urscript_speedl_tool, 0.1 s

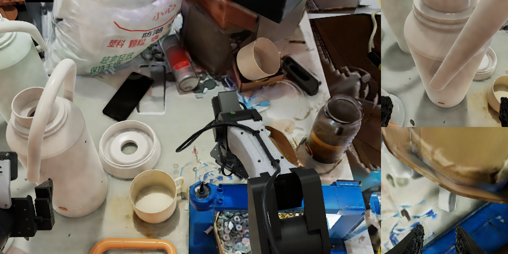R 114 823 457, 16 97 20, 78 0 -63, 30. L -281 579 285, -2 53 85, 100 1 2, 94. Camera 886, 0 82 57, 100 0 0

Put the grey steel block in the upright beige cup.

speedl(in_tool([-0.002, -0.002, 0.001, 0.00, 0.00, 0.00]), a=5) # right
rq_move(173) # right
speedl(in_tool([0.000, 0.000, 0.000, 0.00, 0.00, 0.00]), a=5) # left
rq_move(0) # left
